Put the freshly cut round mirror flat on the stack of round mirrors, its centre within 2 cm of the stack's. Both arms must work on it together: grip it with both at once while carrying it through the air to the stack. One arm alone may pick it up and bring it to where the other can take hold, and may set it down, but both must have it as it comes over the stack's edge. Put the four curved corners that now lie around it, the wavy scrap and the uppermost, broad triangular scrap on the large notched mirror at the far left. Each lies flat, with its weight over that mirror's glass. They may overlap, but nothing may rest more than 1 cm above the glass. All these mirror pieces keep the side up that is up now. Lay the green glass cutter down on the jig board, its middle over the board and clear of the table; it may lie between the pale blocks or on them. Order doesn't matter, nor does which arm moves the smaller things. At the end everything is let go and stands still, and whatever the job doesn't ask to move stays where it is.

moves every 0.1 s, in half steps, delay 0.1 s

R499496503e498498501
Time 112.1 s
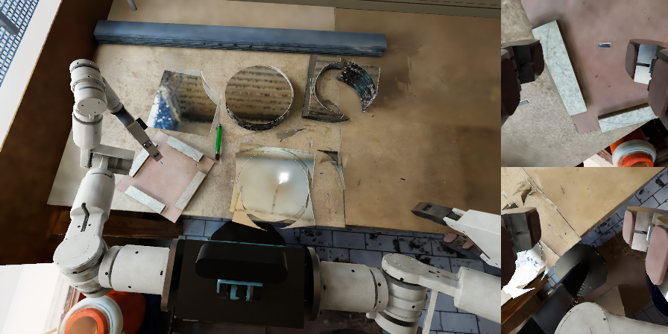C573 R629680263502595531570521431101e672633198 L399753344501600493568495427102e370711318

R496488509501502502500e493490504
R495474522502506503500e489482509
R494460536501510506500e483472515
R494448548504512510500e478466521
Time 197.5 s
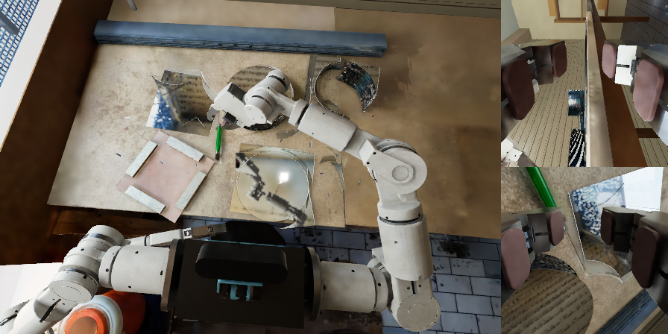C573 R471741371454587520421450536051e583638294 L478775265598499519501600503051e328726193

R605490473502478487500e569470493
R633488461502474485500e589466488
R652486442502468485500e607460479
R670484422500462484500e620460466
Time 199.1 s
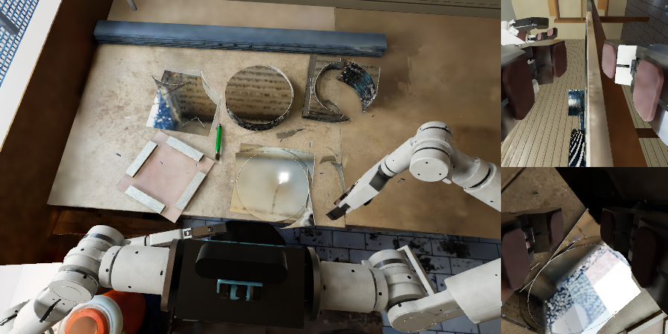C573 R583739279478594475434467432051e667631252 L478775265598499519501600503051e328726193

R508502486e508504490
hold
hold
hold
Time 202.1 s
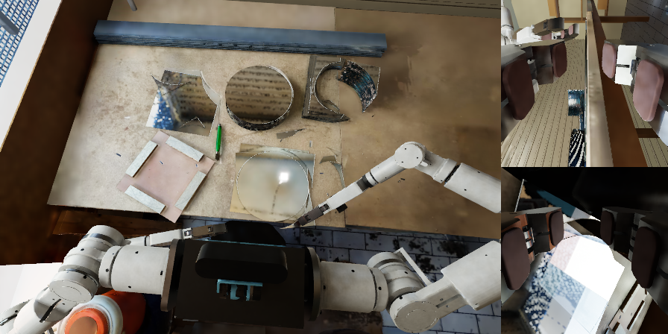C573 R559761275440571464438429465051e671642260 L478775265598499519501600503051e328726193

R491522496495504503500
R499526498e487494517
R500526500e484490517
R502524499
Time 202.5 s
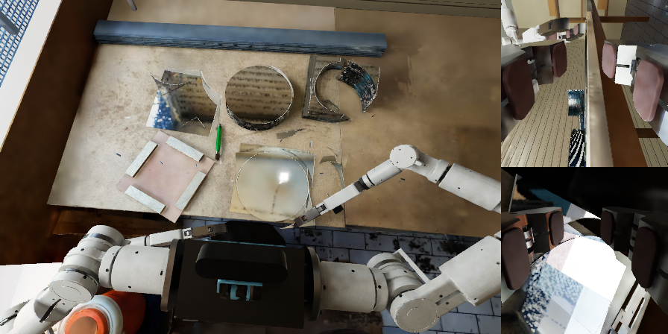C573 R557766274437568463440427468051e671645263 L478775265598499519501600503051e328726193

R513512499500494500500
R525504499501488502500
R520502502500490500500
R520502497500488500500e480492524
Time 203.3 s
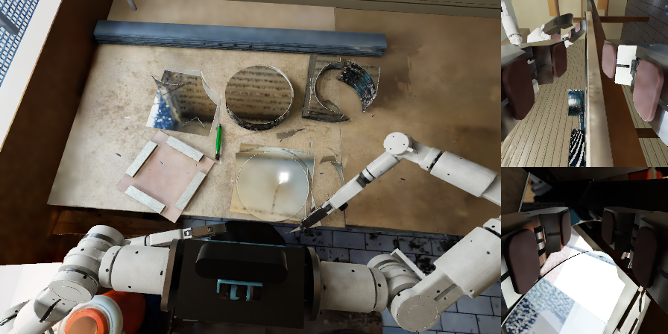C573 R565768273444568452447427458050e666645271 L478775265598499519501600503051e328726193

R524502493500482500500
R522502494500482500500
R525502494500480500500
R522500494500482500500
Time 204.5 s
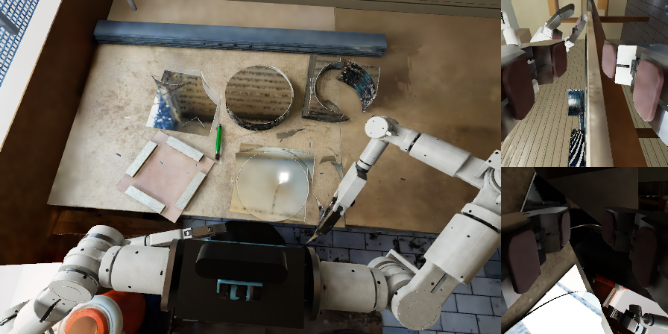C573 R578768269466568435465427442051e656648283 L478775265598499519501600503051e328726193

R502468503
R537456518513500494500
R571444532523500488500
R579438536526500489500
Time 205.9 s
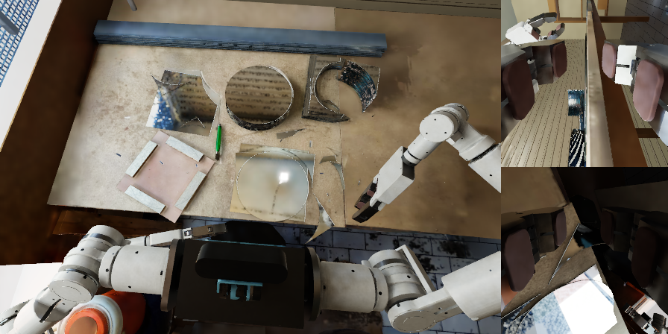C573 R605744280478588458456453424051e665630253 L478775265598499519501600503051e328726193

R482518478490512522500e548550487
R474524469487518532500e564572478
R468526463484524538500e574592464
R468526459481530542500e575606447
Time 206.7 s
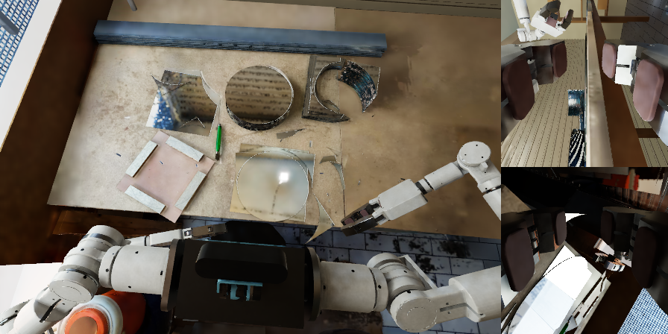C573 R595753266424553461467418452051e689664233 L478775265598499519501600503051e328726193

R494514475484544531500e514572381
R501512478487540524500e502554389
R504510484490534518500e494540405
R504506488492526514500e490524431
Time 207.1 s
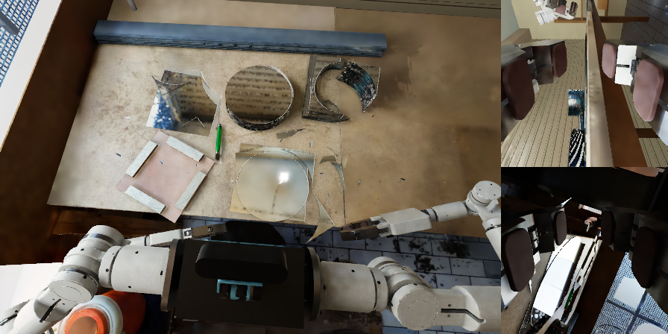C573 R593755261407531483475408470051e692678211 L478775265598499519501600503051e328726193

R504506491494516509500e495512461
R501502497e499506487
hold
hold
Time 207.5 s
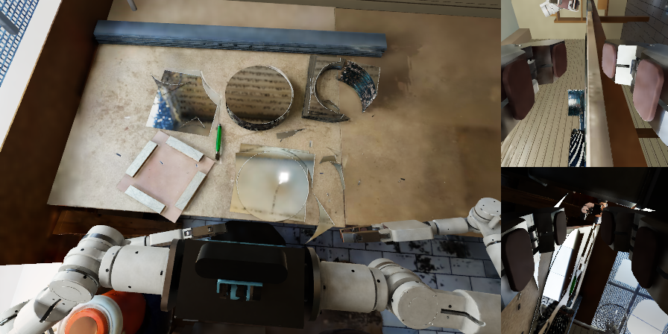C573 R594756260404526491477406476051e691681202 L478775265598499519501600503051e328726193

hold
hold
R500502500e500502496
R502506499501508502500e495506477
R502508499501518506500e489512451
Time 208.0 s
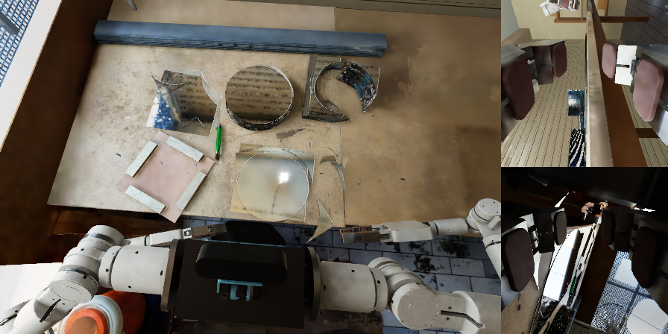C573 R594756260404525493477406476051e690682200 L478775265598499519501600503051e328726193

R498516492498526513500e481520430
R496522493499532514500e472528412
R495522496502540515500e457532395
R493524493500546516500e442532383
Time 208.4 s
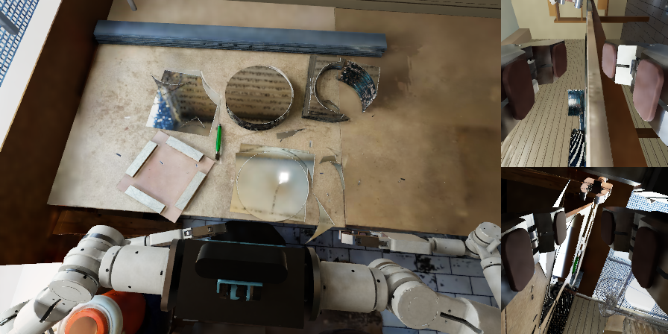C573 R594760259402517513480404479051e685686185 L478775265598499519501600503051e328726193

R489526493499550517500e426534379
R484528496499552517500e413536380
R476530496500554519500e397536385
R471530499498556520500e383534393
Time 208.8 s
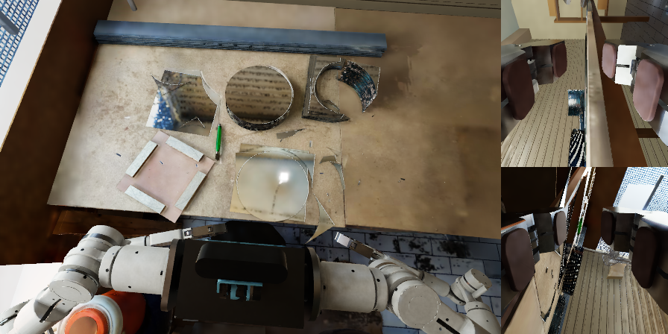C573 R592766258413506549485402485051e668692159 L478775265598499519501600503051e328726193

R469526503497556518500e372528402
R465524508496554516500e363522415
R460522511494552518500e361518430
R457516514494548518500e366514446
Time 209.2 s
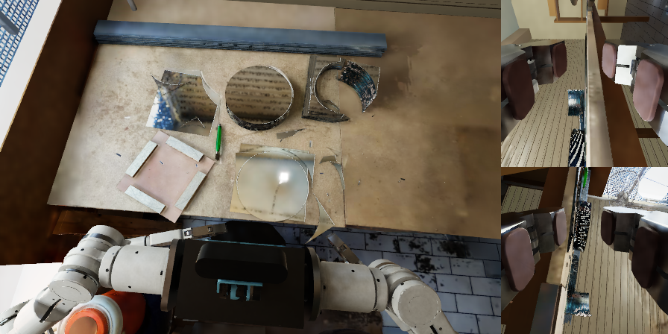C573 R586772259440499580491401493051e641697140 L478775265598499519501600503051e328726193

R458512519495544515500e373512461
R460508522497538514500e383510473
R461506521497532514500e398508483
R467502523497526511500e419504491
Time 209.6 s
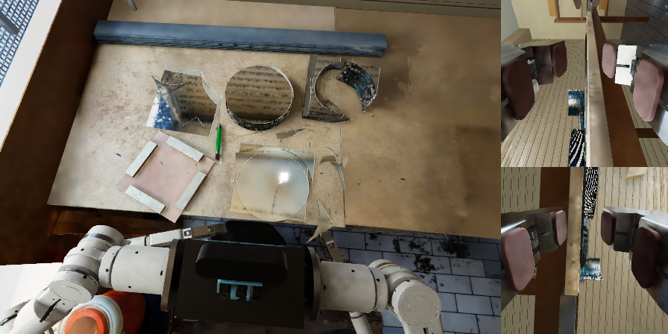C573 R579776262468499595498400499051e616698131 L478775265598499519501600503051e328726193

R472498519499518510500e441504496
R478496514500510507500e467506499
R485496509e488504500
R488496507
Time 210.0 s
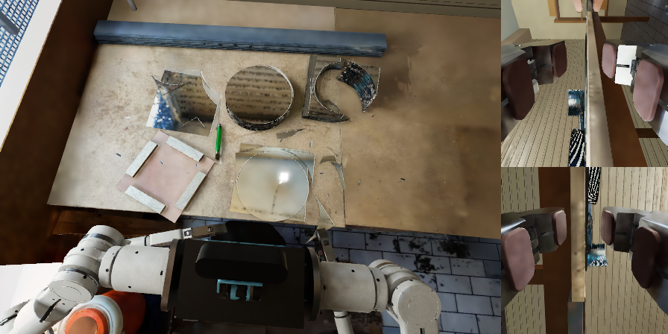C573 R576776264480500598502400501051e604698130 L478775265598499519501600503051e328726193

R490496506
R489494505
R488494507
R493498504
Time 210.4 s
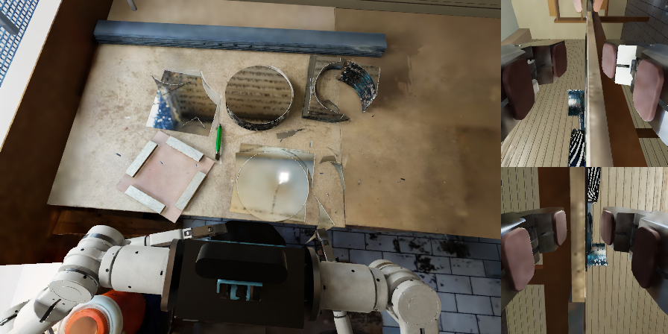C573 R576776264480500598503400501051e604698130 L478775265598499519501600503051e328726193

R497498502
R497498502
hold
R500500500500500500485
R500500500500500500485
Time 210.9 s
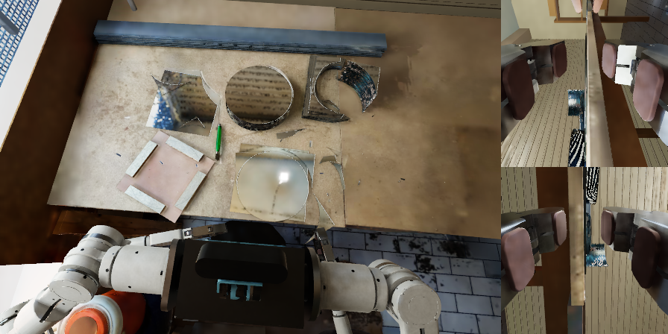C573 R575776265480500598503400500044e604698130 L478775265598499519501600503051e328726193

R500498500500500500489
R500498500500500500489
hold
hold
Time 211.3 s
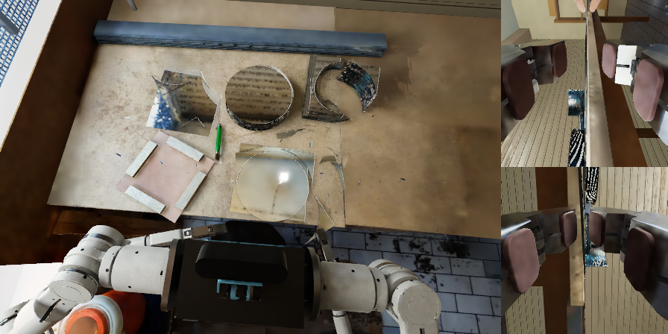C573 R575776265480500598503400500024e604698130 L478775265598499519501600503051e328726193

R500498500500500500494
R500498500500500500494
hold
hold
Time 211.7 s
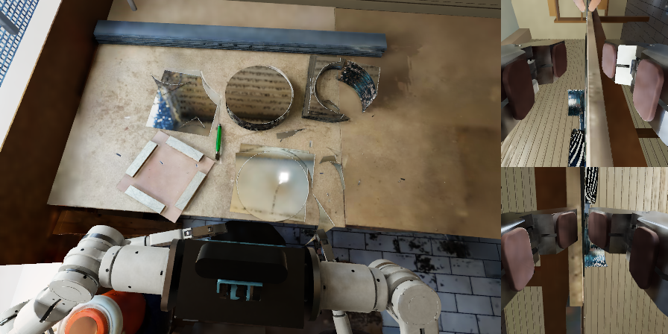C573 R575775265480499598503400500017e604698130 L478775265598499519501600503051e328726193

hold
R500498500
R500490500
R500484500
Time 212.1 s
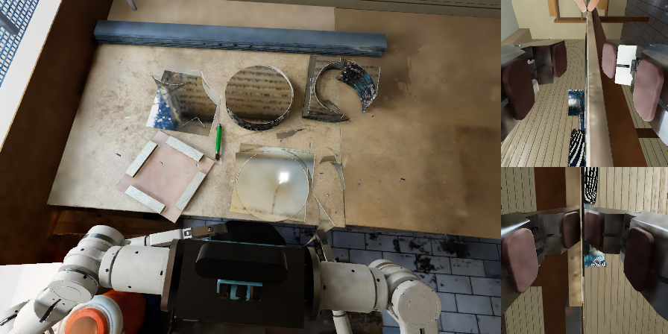C573 R575775265480499598503400500017e604697130 L478775265598499519501600503051e328726193

R500474500
R499466498
R499464498
R500464500
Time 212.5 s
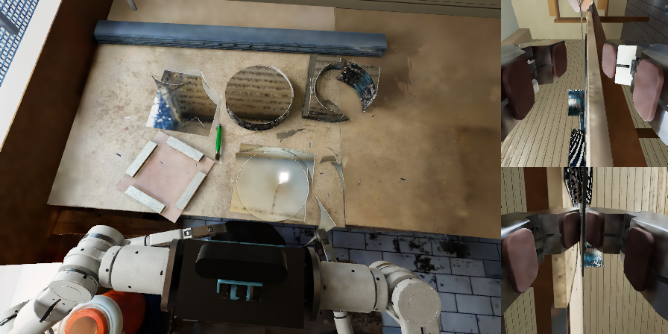C573 R575769265480499598504400500017e604692129 L478775265598499519501600503051e328726193

R500480500e514480501
R499494498e512494500
hold
hold
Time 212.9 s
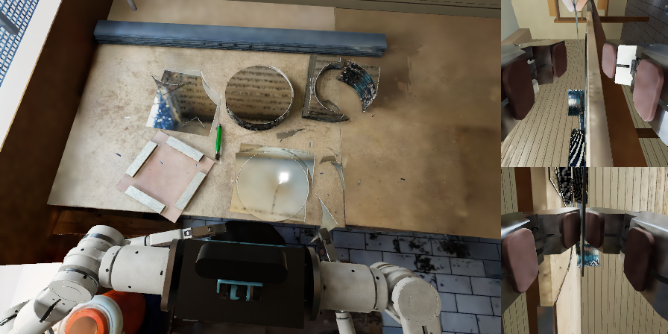C573 R575765265480499598503400500017e606688129 L478775265598499519501600503051e328726193

hold
R503500501e505502501
R506500499502494499500e520504502
R512500497502486496500e537506503
R520498497503480493500e555506506
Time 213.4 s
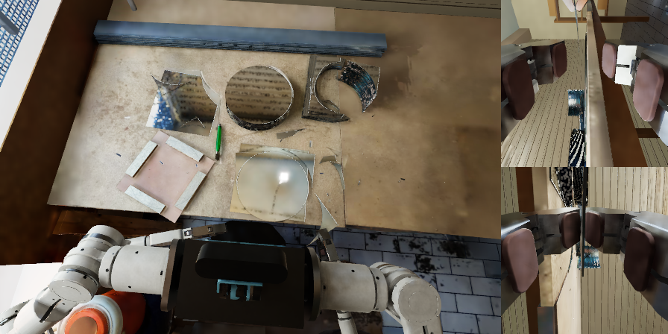C573 R576765265477499597503400500017e610689130 L478775265598499519501600503051e328726193

R522494498506474491500e573508512
R526492500505468490500e589510518
R529490506506462487500e601508527
R530486510508458486500e613510539
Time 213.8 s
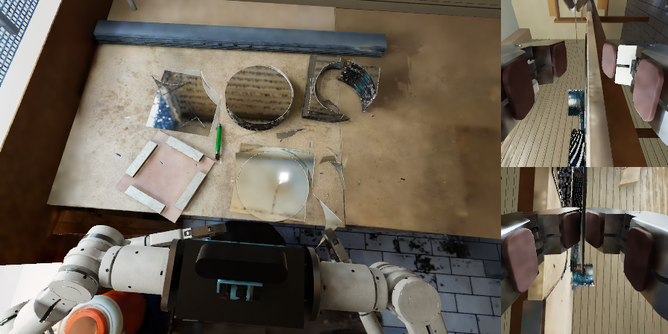C573 R581764265457498590497400496017e626690133 L478775265598499519501600503051e328726193

R527484514507454484500e620506551
R523480519505450481500e626502564
R520476525504448479500e628498579
R514472531505446478500e627496596
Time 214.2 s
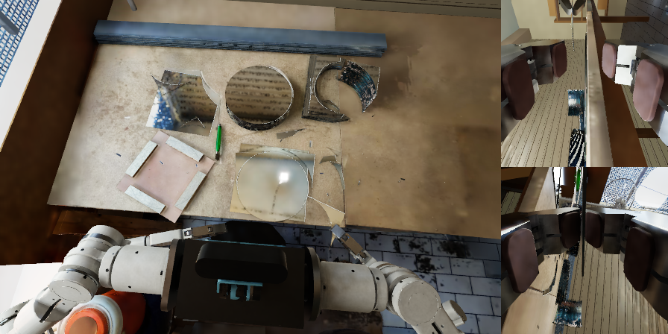C573 R587761268428503569487401490017e651691145 L478775265598499519501600503051e328726193

R506468534504444476500e623494612
R500464538504444472500e615486627
R491460543505444469500e602480639
R482458544506446468500e590476651
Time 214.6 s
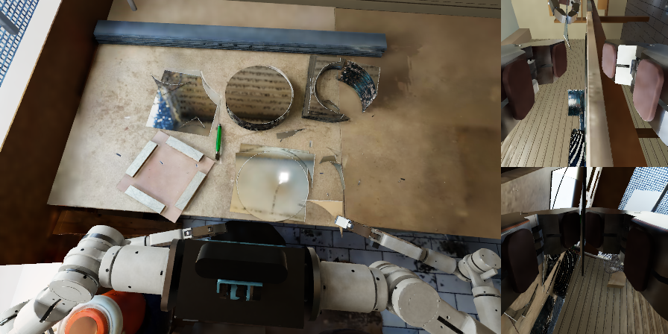C573 R588754275408518535475405481017e676689169 L478775265598499519501600503051e328726193

R473454544508450467500e573470657
R464452545508452467500e554466661
R454450544511456468500e537462665
R445446541513460468500e519460657
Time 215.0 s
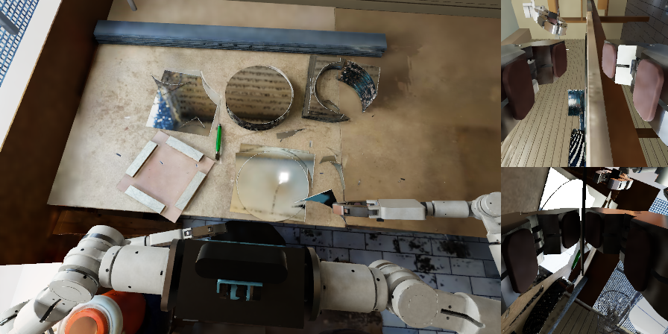C573 R582744285409540502461415465017e690683202 L478775265598499519501600503051e328726193

R437446531513464471500e502460653
R433444529517466473500e490458644
R430446524518470475500e477458636
R428448513515476479500e470462619
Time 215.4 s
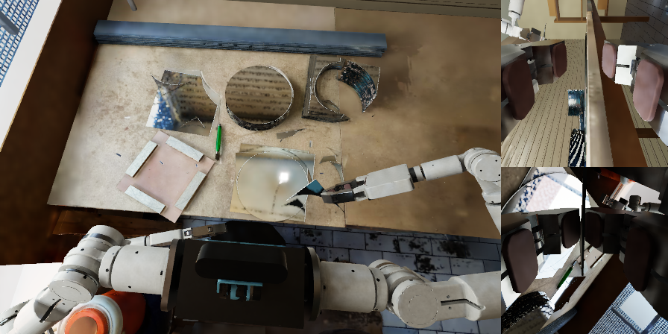C573 R569732293421560486455428447017e690674234 L478775265598499519501600503051e328726193

R431450507516478483500e465466604
R436456502513480487500e462468591
R442462498513484490500e463474574
R453470496510488494500e471480555
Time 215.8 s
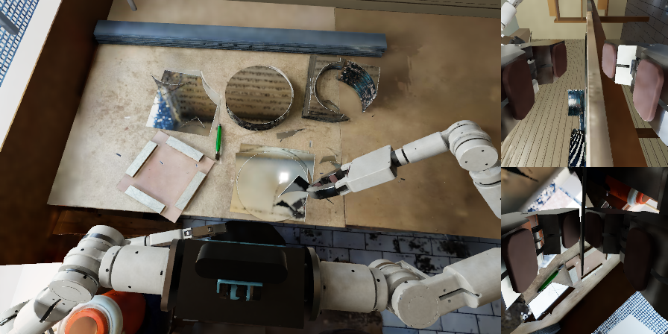C573 R556722295432571482456440433017e684667255 L478775265598499519501600503051e328726193

R465478496507492496500e476486538
R479488496503496498500e486490523
R492494495e494496509
R499498498
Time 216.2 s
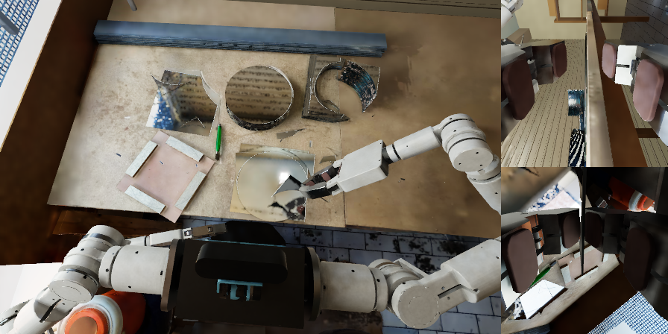C573 R550718294435573482457444429017e679664262 L478775265598499519501600503051e328726193

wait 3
R494500506e495498508
R486500530499506498500e488498519
R472502562499514498500e480500536
R457504590497520499500e467502550
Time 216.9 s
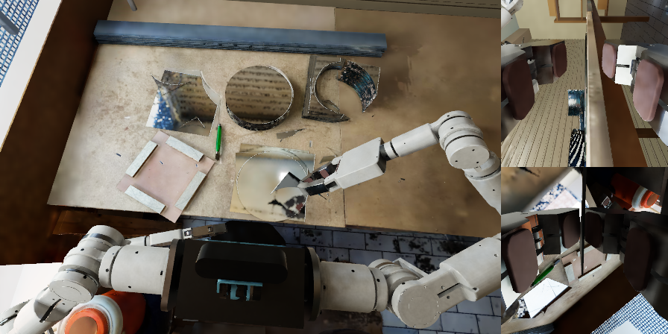C573 R548719299435574484454445430017e677664266 L478775265598499519501600503051e328726193

R441504614496526500500e455504565
R427506634494530501500e444508577
R415510648492532502500e430514585
R401514659491536505500e416522589
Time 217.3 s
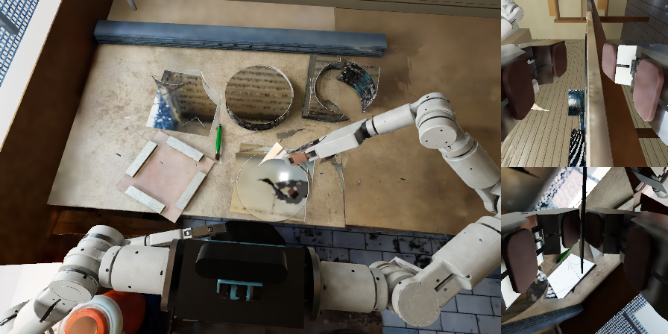C573 R535719327432573497440442444017e667665280 L478775265598499519501600503051e328726193

R386518663491538505500e406530588
R378524661491540508500e393538586
R367530654488540512500e385546577
R362538643487540513500e374552570
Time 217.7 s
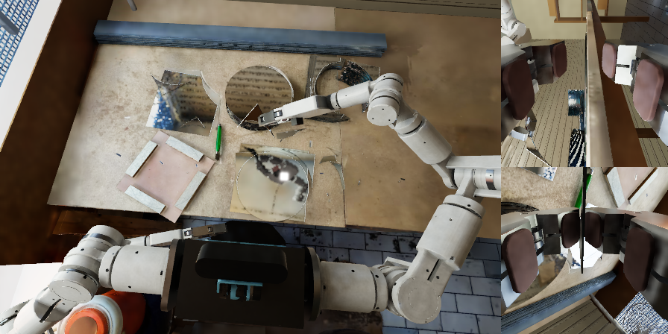C573 R511723365430570514430435470017e646672298 L478775265598499519501600503051e328726193

R357544630487540513500e367558558
R354548610488536515500e361560545
R352550588486534516500e362562531
R354552568486532516500e362560516
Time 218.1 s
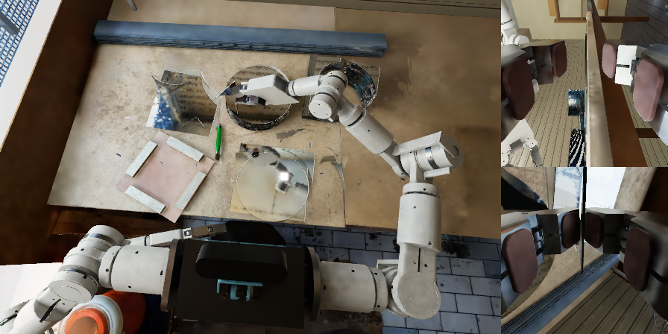C573 R482732395429564531432426498017e618684309 L478775265598499519501600503051e328726193

R358550547487530517500e367558501
R364548527489526516500e375552492
R372544510489522513500e381544481
R383538497489518513500e391538475
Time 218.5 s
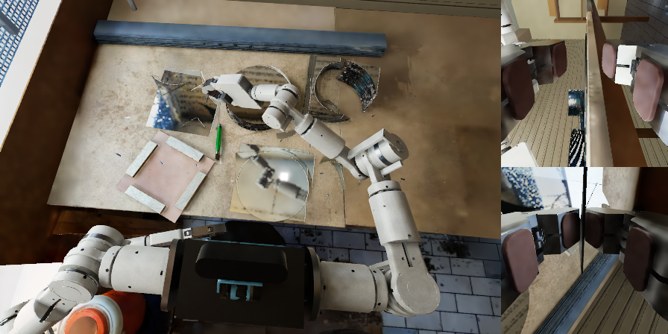C573 R453741406430558542444419520017e591696309 L478775265598499519501600503051e328726193

R395530485491514512500e406532473
R410524480492512510500e422524473
R428518478495508508500e438518475
R447514478496504505500e458514481
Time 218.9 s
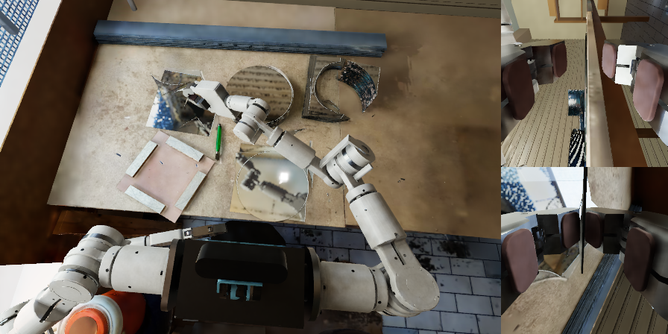C573 R433747405431555546454416531017e573702304 L478775265598499519501600503051e328726193

R470510486498502504500e474506488
R487502494e492502495
hold
hold
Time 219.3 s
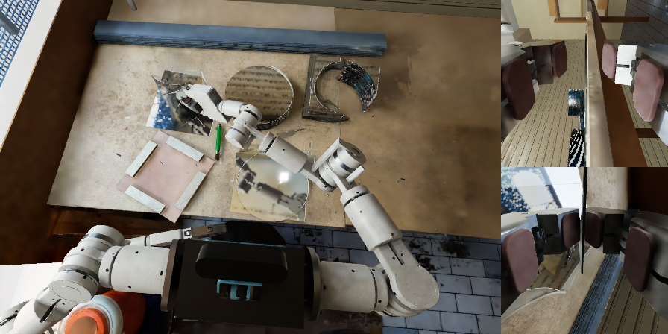C573 R427748402430554547457416532017e568704302 L478775265598499519501600503051e328726193

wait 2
R499538503e497516495
R499606503e493548485
R502622496e493556481
R502566492e495528489
